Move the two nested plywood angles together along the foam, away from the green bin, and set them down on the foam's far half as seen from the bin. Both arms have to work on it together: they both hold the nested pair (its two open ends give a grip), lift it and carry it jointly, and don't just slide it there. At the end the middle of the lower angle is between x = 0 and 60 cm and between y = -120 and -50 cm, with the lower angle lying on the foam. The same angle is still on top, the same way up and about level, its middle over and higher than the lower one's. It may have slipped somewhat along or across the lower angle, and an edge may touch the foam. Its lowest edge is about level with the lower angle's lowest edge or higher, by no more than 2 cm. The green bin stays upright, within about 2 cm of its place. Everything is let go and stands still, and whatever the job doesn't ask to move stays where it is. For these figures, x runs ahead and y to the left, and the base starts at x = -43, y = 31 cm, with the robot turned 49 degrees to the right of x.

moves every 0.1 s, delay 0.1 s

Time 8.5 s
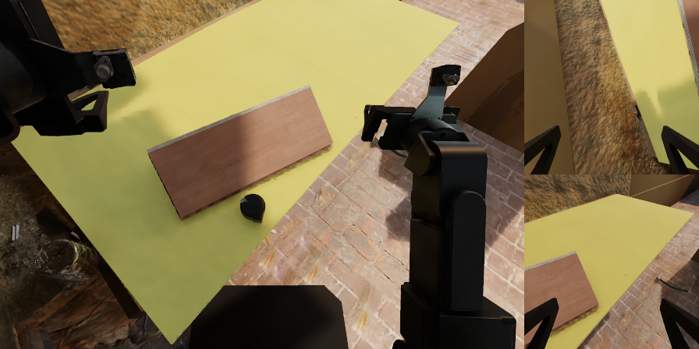C560 R561584340500536593600501499100e573609230 L445541320501538592503592462099e373546253

B517486510
B517487510
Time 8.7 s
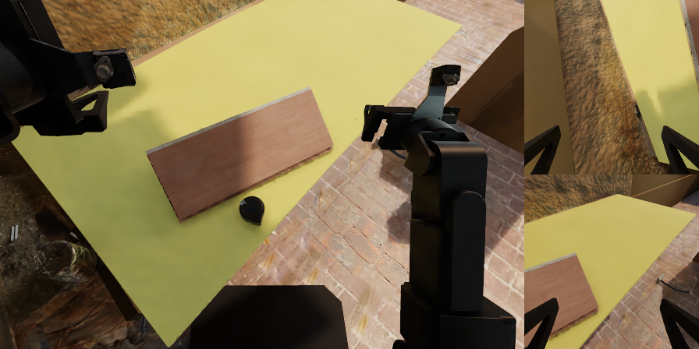C560 R561584340500536593600501499100e573609230 L445541320501538592503592462099e373546253

B517487510
B517487510
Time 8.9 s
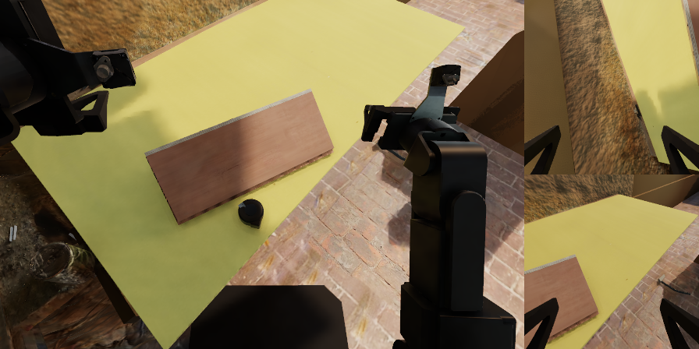C560 R561584340500536593600501499100e573609230 L445541320501538592503592462099e373546253

B517487510
B517487511
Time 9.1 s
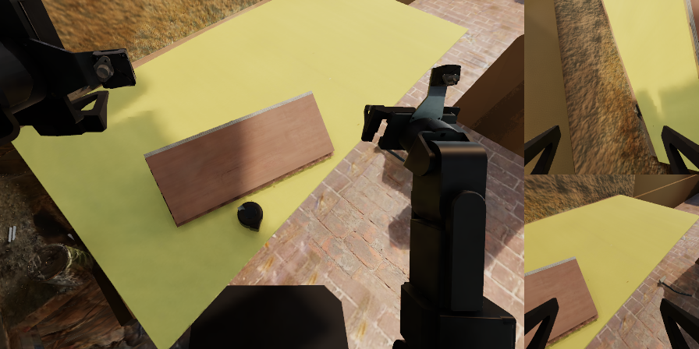C560 R561584340500536593600501499100e573609230 L445541320501538592503592462099e373546253

B517487511
B517487510
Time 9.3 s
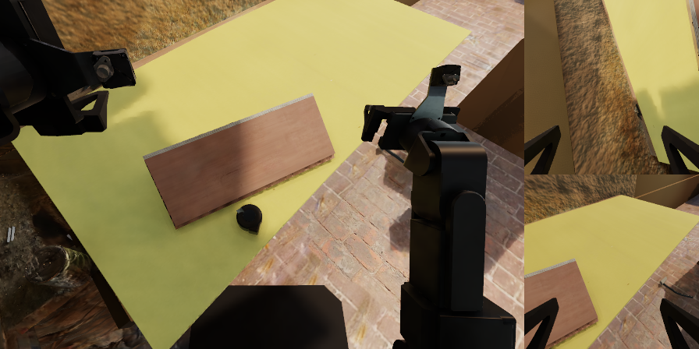C560 R561584340500536593600501499100e573609230 L445541320501538592503592462099e373546253

B516487510
B516486510
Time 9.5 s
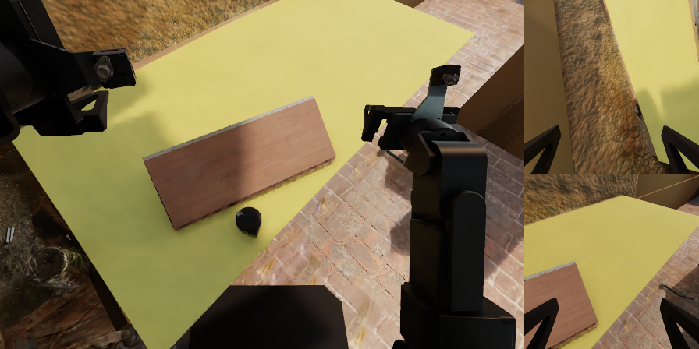C560 R561584340500536593600501499100e573609230 L445541320501538592503592462099e373546253

B516486510
B517486510
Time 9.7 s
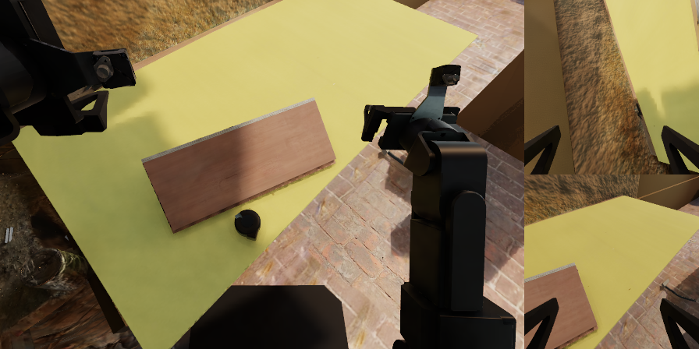C560 R561584340500536593600501499100e573609230 L445541320501538592503592462099e373546253

B517487510
B517487510
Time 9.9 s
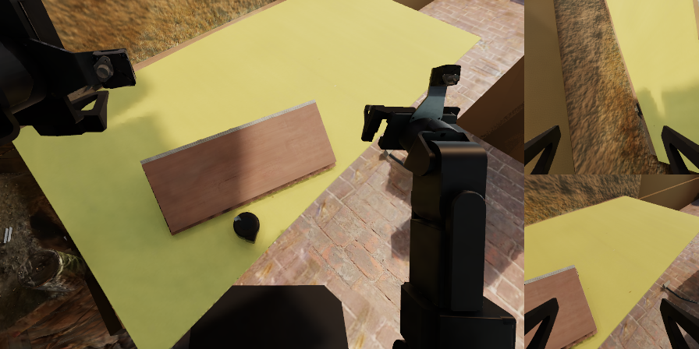C560 R561584340500536593600501499100e573609230 L445541320501538592503592462099e373546253

B517487510
B517487510
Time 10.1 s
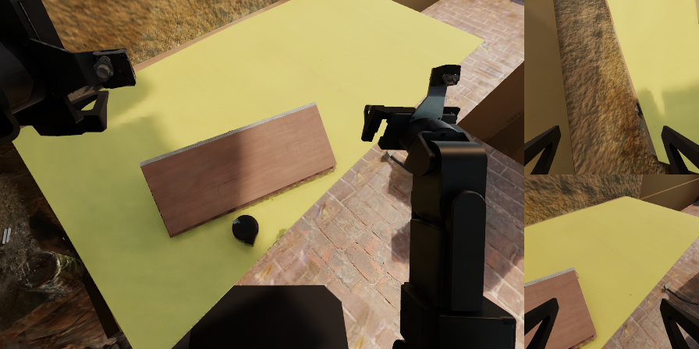C560 R561584340500536593600501499100e573609230 L445541320501538592503592462099e373546253

B517487510
B517487511
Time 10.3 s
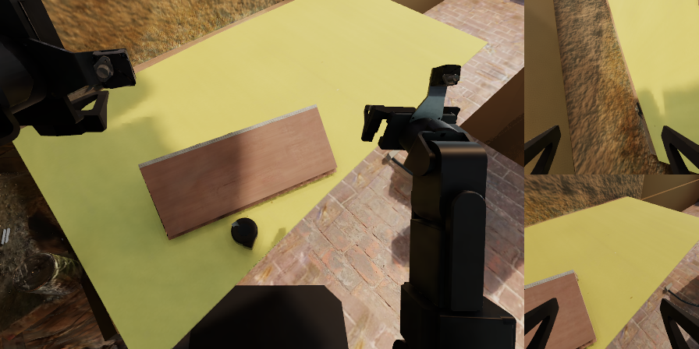C560 R561584340500536593600501499100e573609230 L445541320501538592503592462099e373546253

B517487510
B516486510
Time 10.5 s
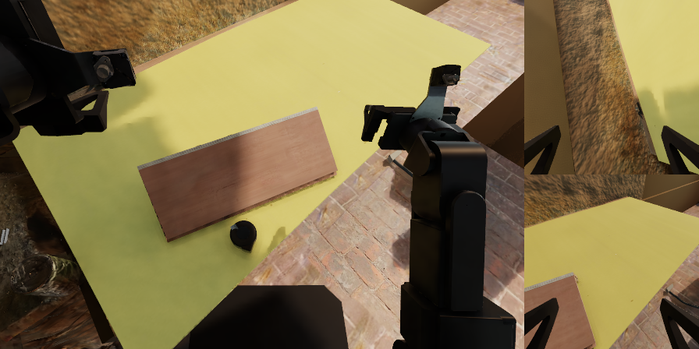C560 R561584340500536593600501499100e573609230 L445541320501538592503592462099e373546253

B516486510
B516486510
